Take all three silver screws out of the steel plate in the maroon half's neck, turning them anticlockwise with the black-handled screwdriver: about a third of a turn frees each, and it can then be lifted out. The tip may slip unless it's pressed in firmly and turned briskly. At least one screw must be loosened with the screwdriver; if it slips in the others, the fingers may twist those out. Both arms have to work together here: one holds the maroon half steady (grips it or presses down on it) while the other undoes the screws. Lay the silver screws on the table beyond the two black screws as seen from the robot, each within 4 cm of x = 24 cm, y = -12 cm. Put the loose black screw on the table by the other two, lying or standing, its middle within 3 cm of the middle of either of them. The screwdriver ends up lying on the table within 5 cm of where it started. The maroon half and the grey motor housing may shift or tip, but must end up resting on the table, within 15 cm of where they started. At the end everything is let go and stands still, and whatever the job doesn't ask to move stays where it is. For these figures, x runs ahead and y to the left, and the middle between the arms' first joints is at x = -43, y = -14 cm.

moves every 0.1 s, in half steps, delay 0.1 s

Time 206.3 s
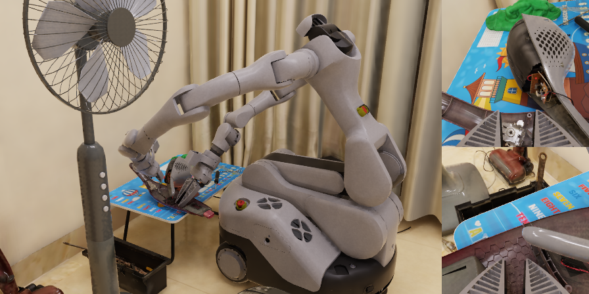C520 R452715674443576468450499587021e567621745 L428699702514569571593517466039e469583608

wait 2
R500498500
R500494500
R511474505
R523456513
R522436524
R522428528
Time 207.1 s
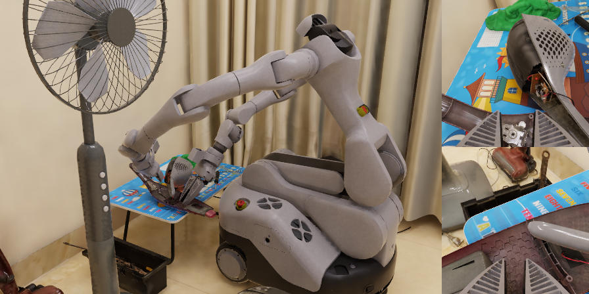C520 R457712675445577468449500586021e569620749 L428699702513569571592517466039e469583608

R514442522
R515442525
R520434527
R514442526e525490527
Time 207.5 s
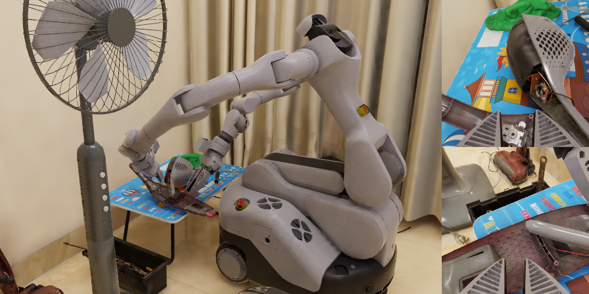C520 R464700679445577468449500586021e574616757 L428699702513569571592517466039e469582607

R514450540501500503540e531490528 L502492490495496502500
R525458549499500502540 L503484479490492507500
R522462552499500502540 L501480474490490507500
R517462559500500504523 L503476470490488507500
